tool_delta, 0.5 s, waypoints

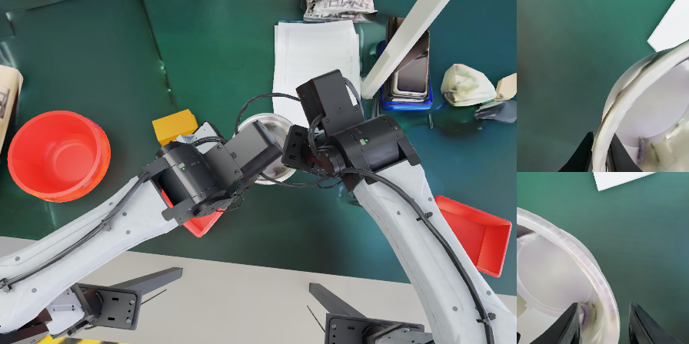R 75 570 159, -22 95 22, 94 27 -21, 32. L -29 582 131, 18 94 30, 70 -33 63, 9. Camera 750, 0 98 22, 100 0 0

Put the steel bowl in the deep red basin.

R503490463501500497501 L528474487503501493491
